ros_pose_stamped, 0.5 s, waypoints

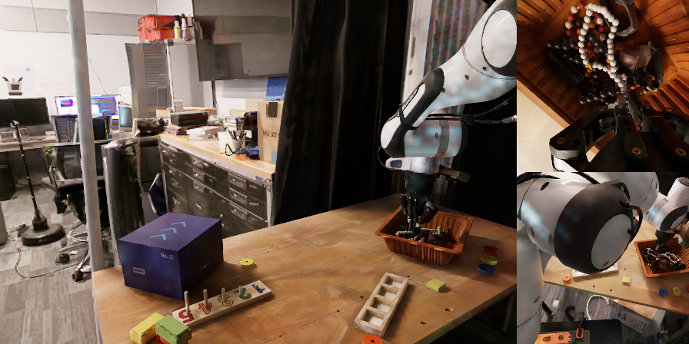R 469 -436 65, 0 2 -100, -85 53 1, 7. Camera 128 478 466, 70 -67 -25, -69 -72 -3
pose: {position: {x: 0.4686, y: -0.4363, z: 0.0647}, orientation: {x: -0.483, y: 0.876, z: 0.008, w: 0.003}}
gripper: {position: 0.0074}

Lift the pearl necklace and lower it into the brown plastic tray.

pose: {position: {x: 0.4668, y: -0.4324, z: 0.0546}, orientation: {x: -0.478, y: 0.878, z: -0.002, w: -0.003}}
gripper: {position: 0.0000}
